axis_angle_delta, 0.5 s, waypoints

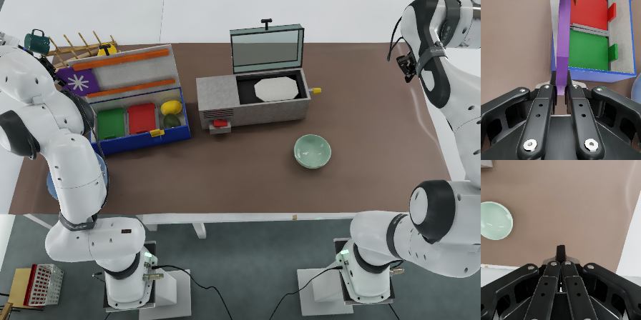R 418 -476 376, 0 -1 -100, 9 -100 1, 0. L 564 635 204, -7 -62 -78, -94 -22 25, 10. Camera -230 27 1163, 44 -1 -90, -2 -100 0

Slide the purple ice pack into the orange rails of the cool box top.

right position: 0.0 0.0 0.0
left position: -0.1 -2.4 -0.1; rotation: -0.04 -0.92 -0.40 1.1; gripper: 0.0
